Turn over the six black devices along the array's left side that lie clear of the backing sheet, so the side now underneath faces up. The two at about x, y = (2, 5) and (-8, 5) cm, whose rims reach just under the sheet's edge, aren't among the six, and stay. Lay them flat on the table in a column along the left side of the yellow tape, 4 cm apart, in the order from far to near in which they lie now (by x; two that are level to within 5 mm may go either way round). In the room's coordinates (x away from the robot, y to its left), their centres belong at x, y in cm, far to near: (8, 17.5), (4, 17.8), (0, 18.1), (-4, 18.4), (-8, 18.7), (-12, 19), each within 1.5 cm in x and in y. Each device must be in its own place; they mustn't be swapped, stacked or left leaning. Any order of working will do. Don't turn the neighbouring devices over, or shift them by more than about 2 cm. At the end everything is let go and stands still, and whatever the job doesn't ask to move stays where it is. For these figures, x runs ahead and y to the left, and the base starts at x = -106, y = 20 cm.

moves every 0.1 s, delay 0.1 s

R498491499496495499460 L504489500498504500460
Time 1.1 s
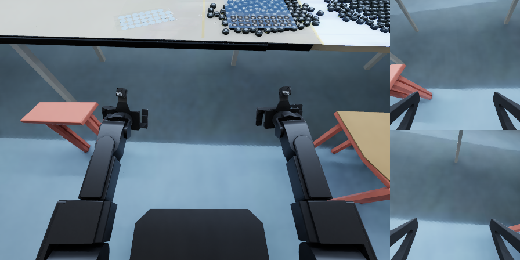C560 R573630348508554584599486500099e579605230 L441632347494557582599513499099e432605231

R495483496492489499460 L507477499496508500460
R494463498494486497462 L511458501497510501460
R494451500495485496482 L515448503497511502475
R484450498495484497500 L526443506499512501491
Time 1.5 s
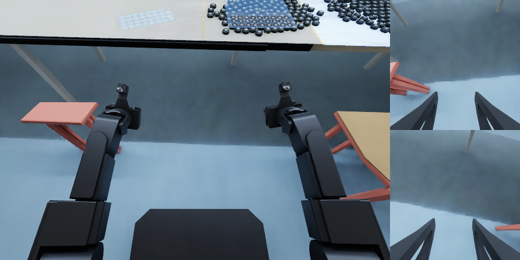C560 R570625345496565576598487516049e585603232 L445627344502566575599511487046e429604232

R483453495494484496500 L529444505499513500500
R481456493493483497500 L529449502498513500500
R482456494494484497500 L527450502498512501500
R482457494494484496500 L529450502497511501500
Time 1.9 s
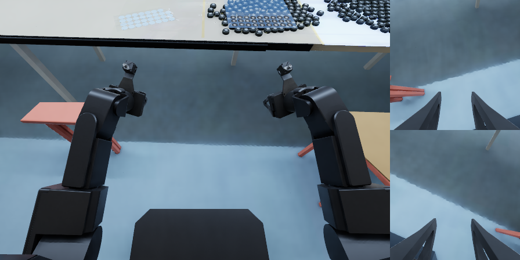C560 R563609342482575563591489540047e592599240 L457610344516572567595508469040e428602241

R480459492493484496500 L531451502498512501500
R480460492493484496500 L535452502498512499500
R479460492493484497500e537463537 L535455500497512500500
R479462492493484497500e559439543 L540454500497513499500e478470549
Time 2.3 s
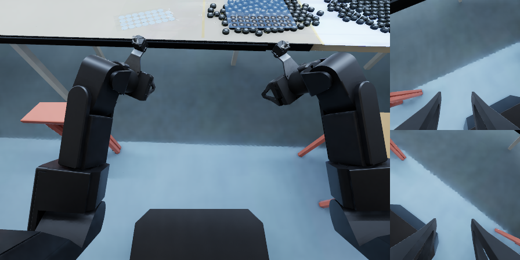C560 R553594338470583547580495560047e599591253 L467594342524579557589506454040e426597254

R488465489493483492500 L542454500497513498500e449445560
R490475491493484493500 L520467500498513506500
R489484493493485495500e524447530 L505479502498510506500
R495496496495492496500e514468516 L507491500498505501500
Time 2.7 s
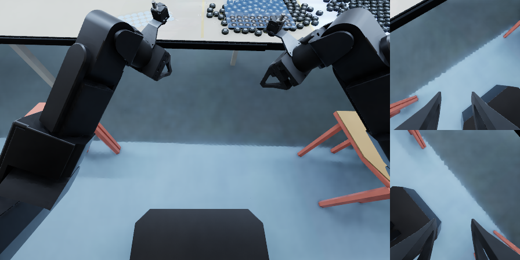C560 R546581334464588530563500577047e616570267 L481578342535581547580500439040e415582272

R507502501498499496500 L502500500e492489507
R505507500 L496500502e493494502
R505506499 L496498502
R504506499 L498497502
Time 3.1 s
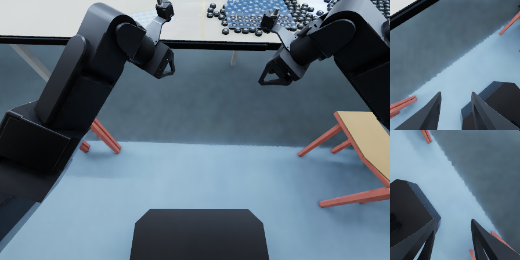C560 R545579334465590527559499580047e618562272 L482578341536583544578500437040e413578276

R504506499 L499498502
R504505499 L499499502
R502503499 L498500501
hold
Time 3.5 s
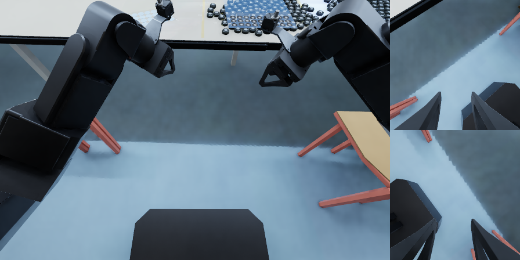C560 R546580334466590526560500580047e619562271 L482577341536582544578500437040e413578276

hold
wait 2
B505499502
B510497503
B514496504
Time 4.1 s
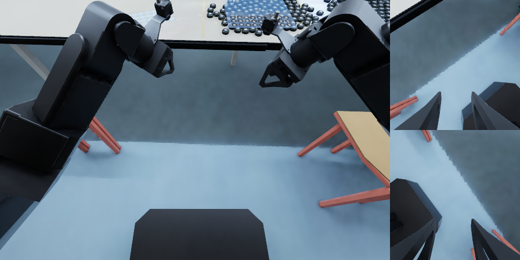C560 R546581334466590526560500580047e619562272 L482577342535582544578501437040e412577276

B518495504
B520494504
B520493504
B520493504
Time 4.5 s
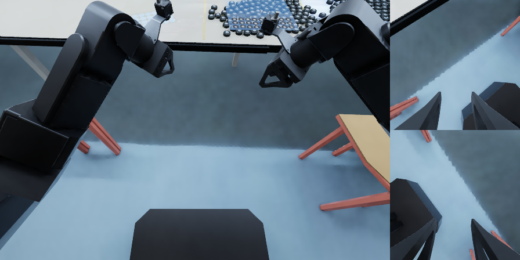C561 R547584333466590525560500580047e620566270 L483581341535582544578500437040e413581275

B520493504
B520493504
B520494504
B520494504
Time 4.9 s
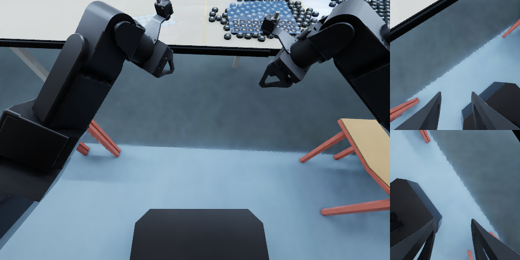C560 R550587335466590526561500579047e622568271 L486583344536582544577500436040e415583279

B520494504
B520493504
B520493504
B520493504
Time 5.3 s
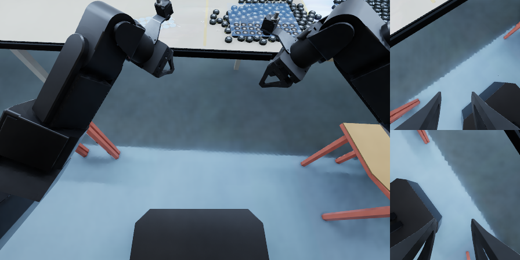C560 R547582332466590525560500580047e620564269 L483578339535582544578500437040e413579273

B520493504
B520494504
B520494504
B520494504
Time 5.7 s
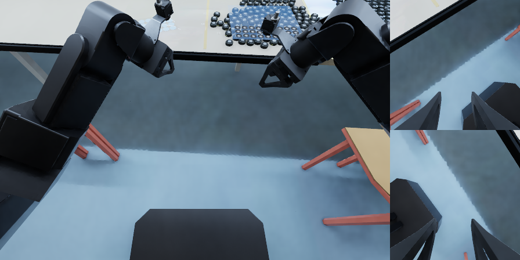C561 R545584335466590526560500580047e617565272 L481580342535582544578500437040e411580276

B520494504
B520493504
B520493504
B520493504
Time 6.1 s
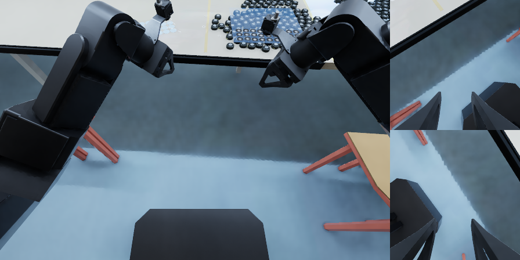C560 R544580337466590525560500580047e617562274 L480577344535582545578500437040e410577278

B520493504
B520493504
B520494504
B520494504
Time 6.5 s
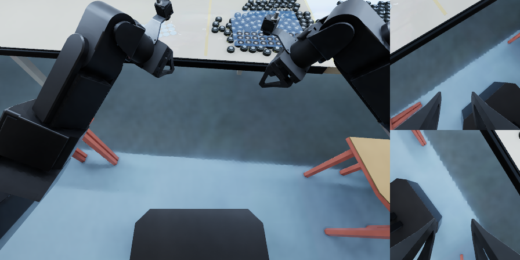C560 R547580337466590525559500581047e620562275 L483577344535582545578500438040e414577277

B520494504
B520493504
B520493504
B520493504
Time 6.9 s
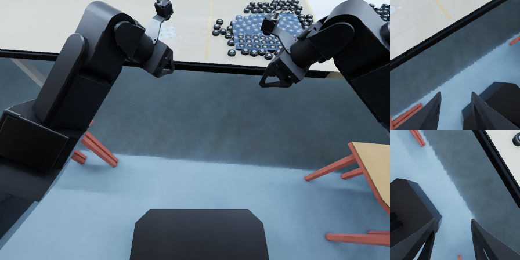C561 R544582335466590525560500580047e617563272 L480578342535582545578500437040e410578276

B520493504
B520494504
B520494504
B520494504
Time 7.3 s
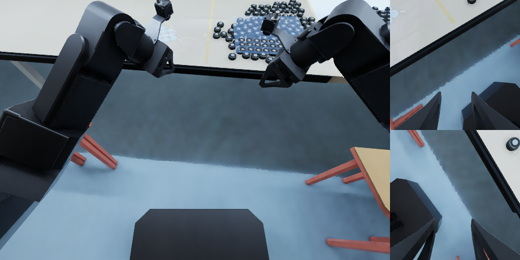C561 R547582336466590525559500581047e620564274 L483579343535582545578500438040e414579277

B520493504
B520493504
B520493504
B520493504
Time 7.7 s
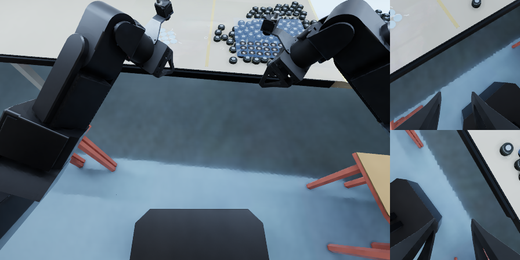C560 R544581337466590525559500580047e618563274 L480578344535582545578500438040e411578278

B520494504
B520494504
B520494504
B520493504
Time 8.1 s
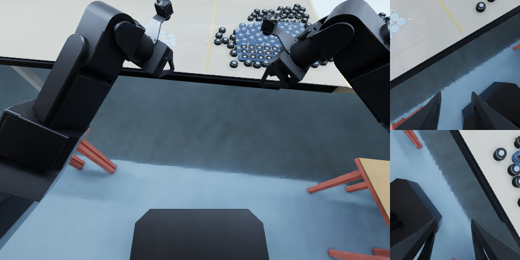C561 R544586330466590526560500580047e617568267 L480583338536582544578500437040e410583272

B520493504
B520493504
B520493504
B520493504
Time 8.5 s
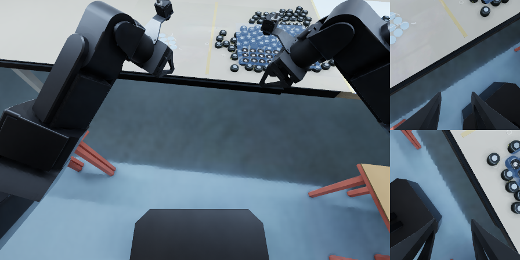C561 R549582329466590526560500580047e621564266 L485579337536582544577500437040e415579271

B520493504
B520494504
B520494504
B520494504
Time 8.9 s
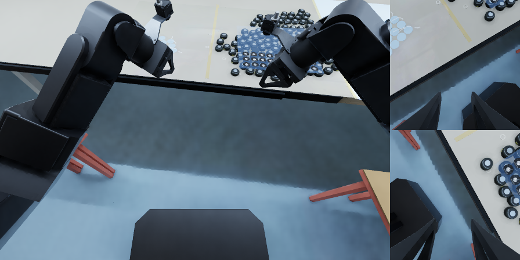C560 R546581336466590526560500580047e619563273 L482578344535582544578500437040e412578278

B520493504
B520493504
B520493504
B520493504
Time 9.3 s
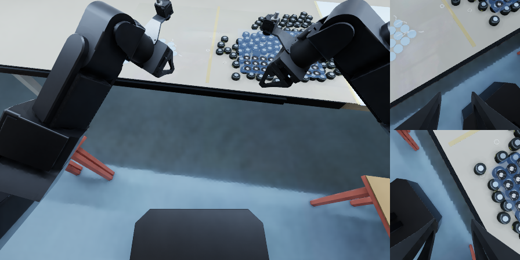C560 R546587332466590526560500580047e618568269 L482583340536582544577500437040e412583274

B520494504
B520494504
B520494504
B520493504
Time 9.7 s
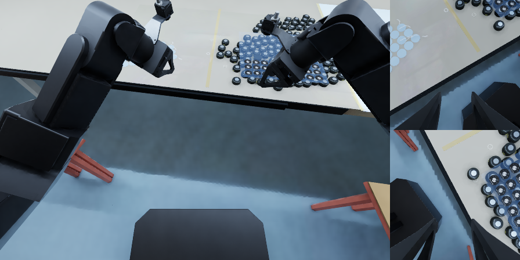C560 R545584331466590525560500580047e618566269 L481581339535582544578500437040e411581273

B520493504
B520493504
B520493504
B520493504
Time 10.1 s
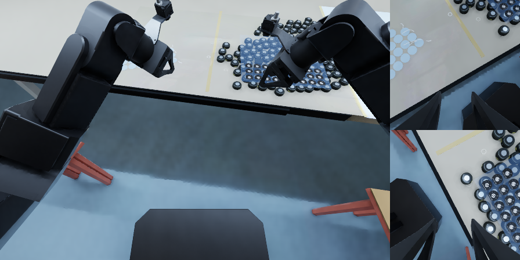C559 R548580338466590526560500580047e621562276 L484577346535582544578500437040e414577280

B520493504
B520493504
B520494504
B519494504
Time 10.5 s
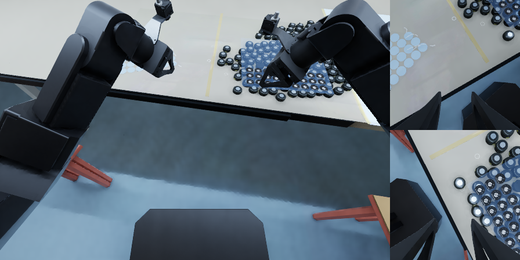C561 R545582331466590525560500580047e618564268 L481579339535582544578500437040e411579273

B519494504
B519493504
B520493504
B520493504
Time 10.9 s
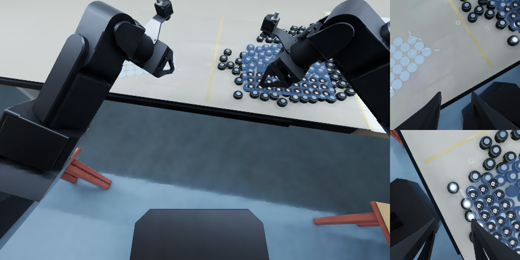C560 R542582332466590526561500579047e614564269 L478578341536582544577500436040e408579276

B520493504
B520493504
B520493504
B520494504
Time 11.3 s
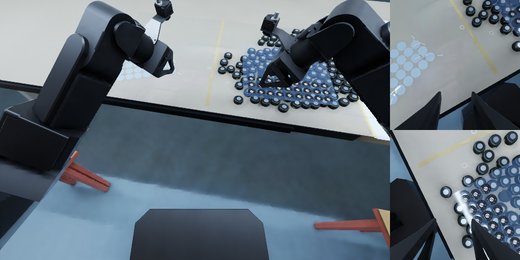C560 R547582333466590526560500580047e620564271 L483579341536582544577500437040e413579276

B520494504
B520494504
B520493504
B520493504
